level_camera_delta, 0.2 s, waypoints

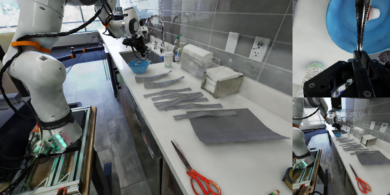R -39 340 1139, 22 93 29, -76 -2 65, 9. Camera 475, -2 55 84, 100 4 0

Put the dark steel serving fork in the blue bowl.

R507539518500501496491
